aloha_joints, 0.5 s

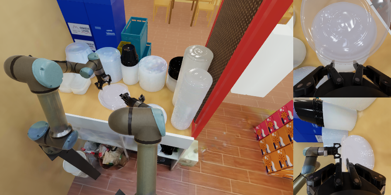R joints -53 -136 -108 41 136 -106, 515 156 132, 8 96 -28, -3 -28 -96, 18. L joints -64 -108 -112 -53 83 -58, 536 378 50, 0 -14 -99, -100 8 -1, 70. Camera 84 -403 1011, 49 37 -79, 62 -78 2
[-1.117, -1.885, -1.962, -0.932, 1.441, -1.021, 0.80, -0.926, -2.374, -1.888, 0.717, 2.373, -1.842, 0.20]

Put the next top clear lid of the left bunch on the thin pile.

[-1.117, -1.885, -1.962, -0.932, 1.441, -1.021, 0.80, -0.927, -2.371, -1.888, 0.717, 2.375, -1.842, 0.20]
